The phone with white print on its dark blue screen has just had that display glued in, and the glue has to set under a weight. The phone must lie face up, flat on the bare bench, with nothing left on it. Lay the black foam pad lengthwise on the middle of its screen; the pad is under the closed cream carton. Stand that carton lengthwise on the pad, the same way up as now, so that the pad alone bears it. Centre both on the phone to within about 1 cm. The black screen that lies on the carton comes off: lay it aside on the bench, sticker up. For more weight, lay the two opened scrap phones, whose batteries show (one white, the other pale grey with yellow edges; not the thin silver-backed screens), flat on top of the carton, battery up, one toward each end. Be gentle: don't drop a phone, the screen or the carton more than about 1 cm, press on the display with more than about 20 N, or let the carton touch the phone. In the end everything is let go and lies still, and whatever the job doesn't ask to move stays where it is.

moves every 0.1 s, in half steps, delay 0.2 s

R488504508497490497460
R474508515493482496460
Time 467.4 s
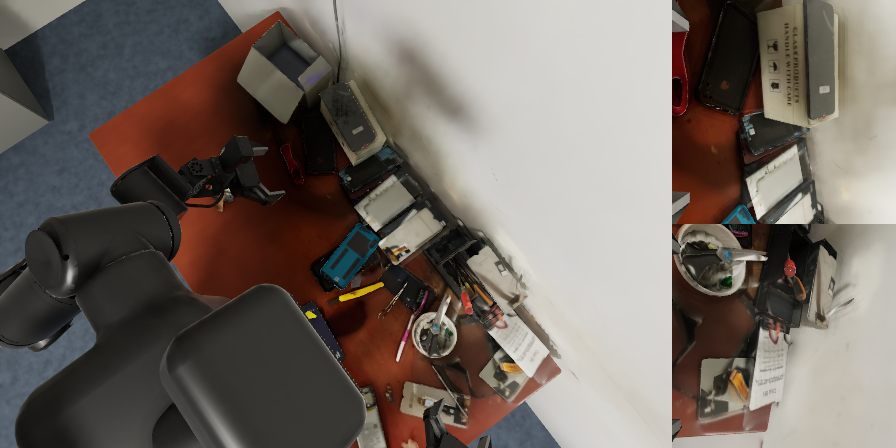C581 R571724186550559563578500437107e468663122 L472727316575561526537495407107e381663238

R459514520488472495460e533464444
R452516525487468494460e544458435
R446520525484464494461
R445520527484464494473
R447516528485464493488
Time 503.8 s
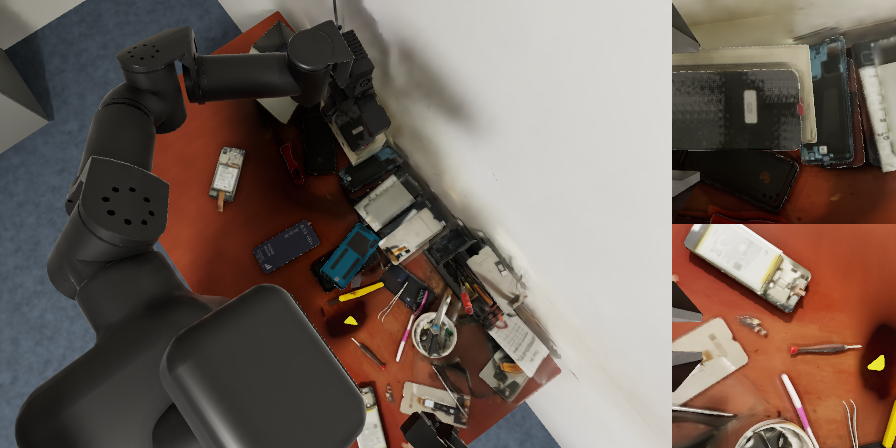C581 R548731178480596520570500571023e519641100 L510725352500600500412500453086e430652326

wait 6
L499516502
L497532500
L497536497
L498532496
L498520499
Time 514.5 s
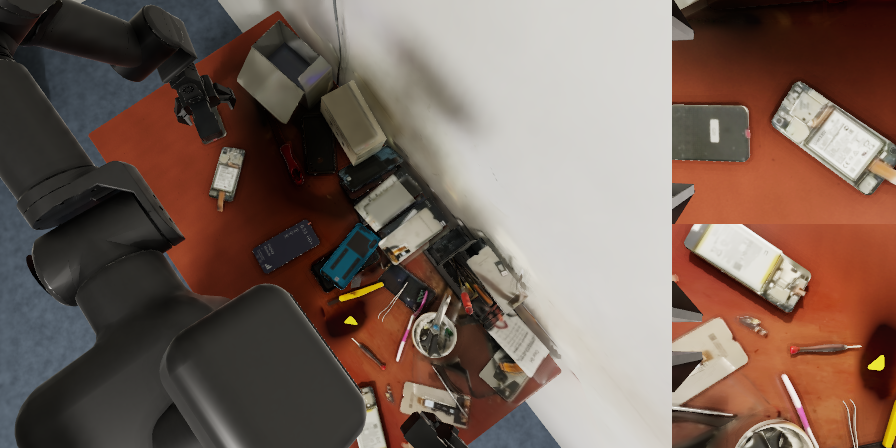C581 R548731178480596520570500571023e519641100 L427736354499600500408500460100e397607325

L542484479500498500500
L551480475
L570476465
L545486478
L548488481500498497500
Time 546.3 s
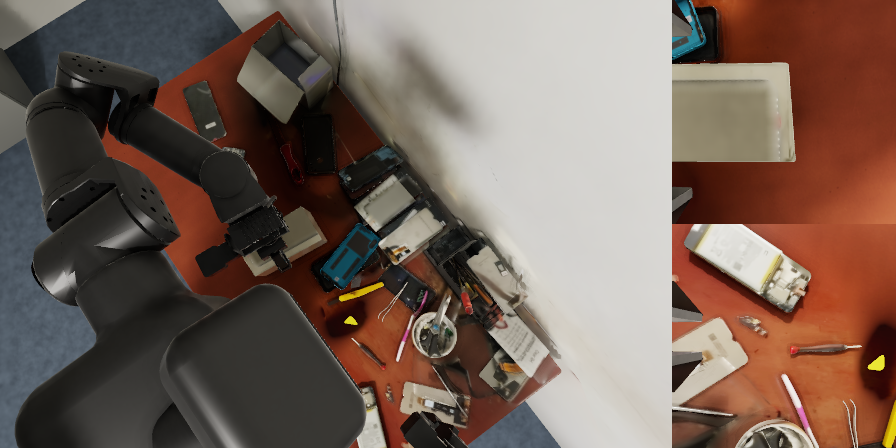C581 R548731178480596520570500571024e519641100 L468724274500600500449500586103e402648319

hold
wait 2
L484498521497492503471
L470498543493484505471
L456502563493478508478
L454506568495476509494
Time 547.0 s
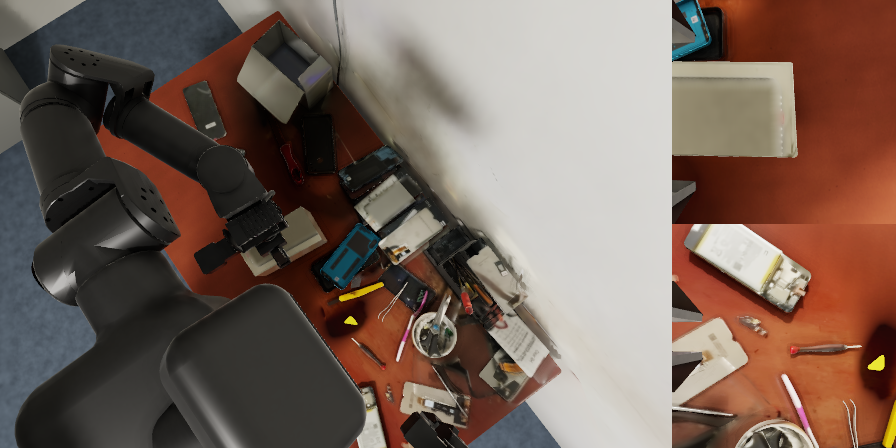C581 R548731178480596520570500571024e519641100 L467723276500600498446502584088e401644321

L456506563495480509500
L455510561495480509500
L453514563493476508500
L456516560495478509500
L455520558495478509500
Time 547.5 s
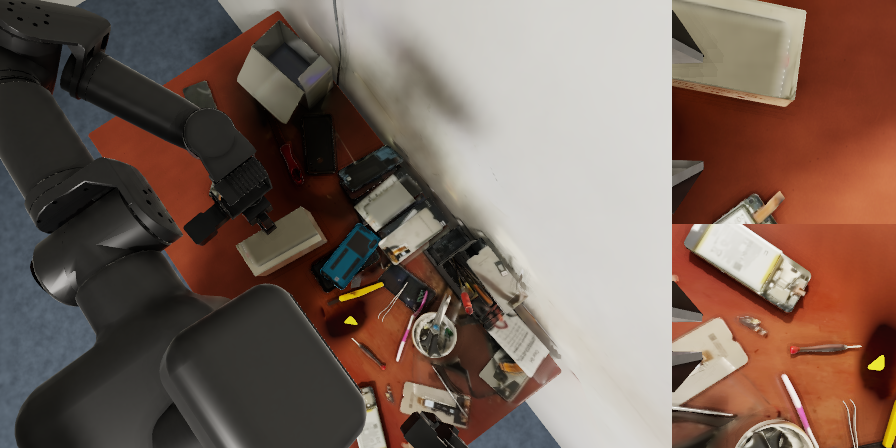C581 R548731178480596520570500571024e519641100 L457724290496599490431505572074e396624324

L456526554492476509500
L457524553493478508500
L458530548493478508500
L455536549492476509500
L461534545492478509500
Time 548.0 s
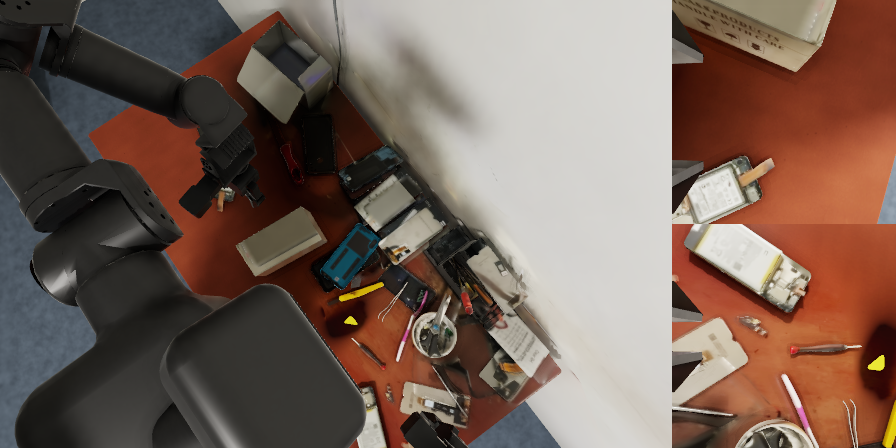C581 R548731178480596520570500571024e519641100 L448729304493598482418505557074e396615325

L463538542492478506500
L463546542492476506500
L462546538491478508500
L468544531492480506500
L475540526493482505500
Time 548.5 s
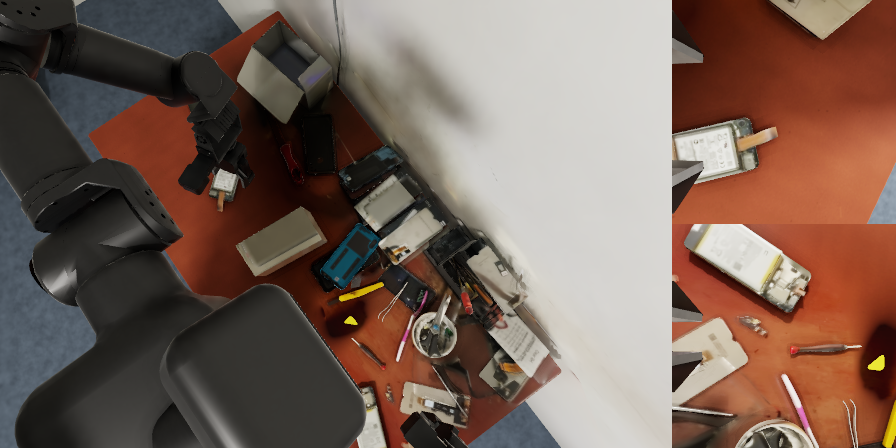C581 R548731178480596520570500571024e519641100 L438738315491596474408503539074e396619324

L479536521495486503500
L483530517495488503500
L487522512497490503500
L495512506499494502500
L493512505497496500500
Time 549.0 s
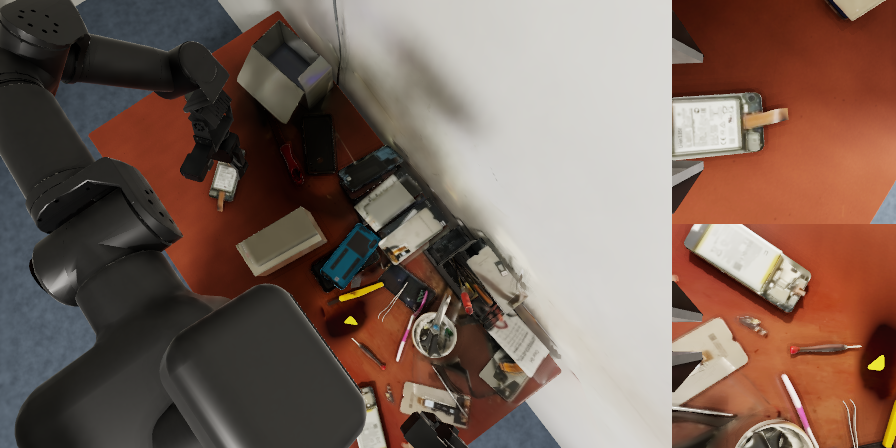C581 R548731178480596520570500571024e519641100 L433746321492594468404501527074e396628324

L493512505497496500500
L493512508499494502500
L495510506
L493510505499496502500
L495510503
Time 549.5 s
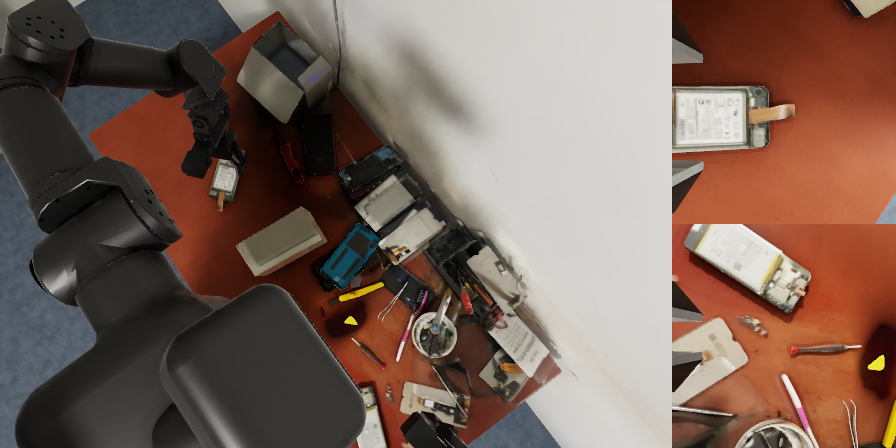C581 R548731178480596520570500571024e519641100 L431749323492594466403500523074e396631323

L495510503499496502500
L496508502e498518493
L497506500e497514495
L494506498
L493504496
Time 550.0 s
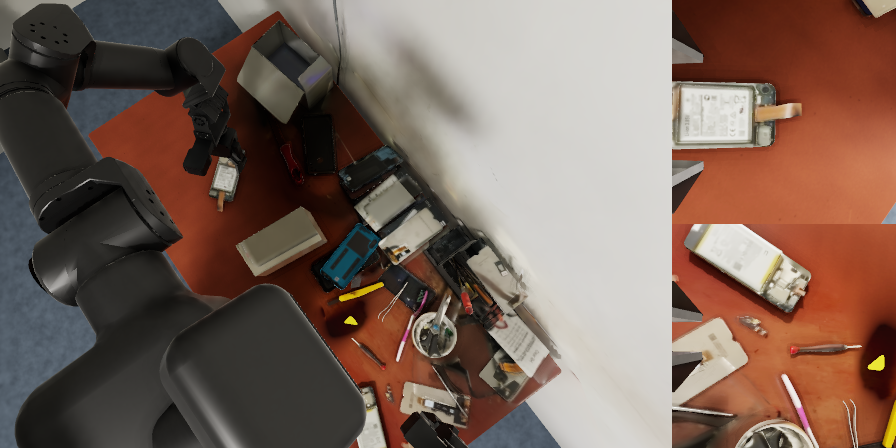C581 R548731178480596520570500571024e519641100 L431750325493594466402500520074e396633322

hold
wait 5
L498520496
L497540492
L501542487
L502536491
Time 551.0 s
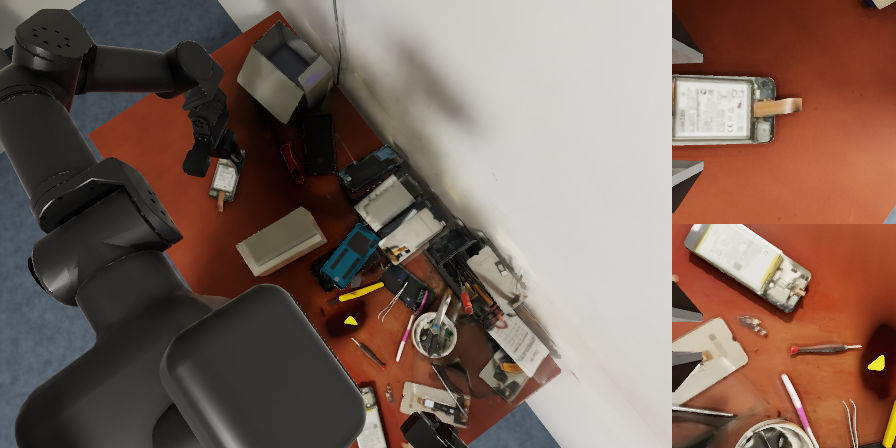C581 R548731178480596520570500571024e519641100 L430753324492594466402499521074e396636322

L503520497
L503508497
L501502498498500499478
L500502500498500499478
L500500500500500500484
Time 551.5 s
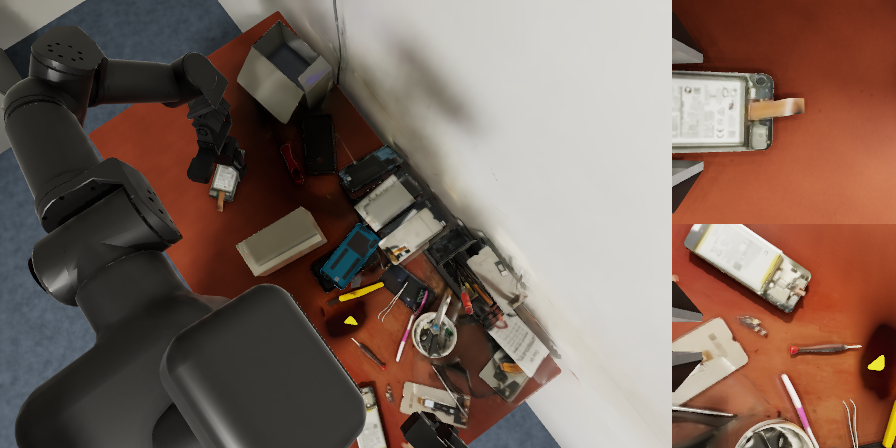C581 R548731178480596520570500571024e519641100 L430759322492593465402500520071e398642320

L500500500500500500488
L502500501500500500488
L500500500500500500488
L500484500
L499468502
